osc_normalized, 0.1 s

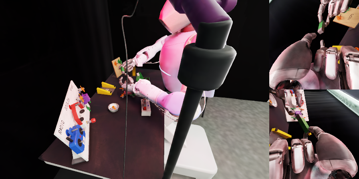R 471 -63 214, 24 97 0, -65 17 74, 13, tips -47 -79 195, -45 -100 196, -28 -75 101, -8 -76 93, 11 -84 84. L 440 25 180, 43 -82 38, 56 -9 -82, 28, tips -48 77 195, -46 112 194, -28 79 96, -7 80 91, 13 87 82. Camera 236 816 597, 12 -82 -55, -99 -15 0

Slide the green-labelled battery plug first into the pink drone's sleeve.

[0.009, 0.004, 0.000, 0.016, 0.011, -0.009, 0.88, 0.000, 0.000, 0.000, 0.000, 0.000, 0.000, 0.000, 0.000, 0.000, 0.000, 0.000, 0.000, 0.000, 0.000, 0.000, 0.008, -0.011, 0.001, -0.017, 0.009, 0.003, 0.39, 0.000, 0.000, 0.000, 0.000, 0.000, 0.000, 0.000, 0.000, 0.000, 0.000, 0.000, 0.000, 0.000, 0.000, 0.000]
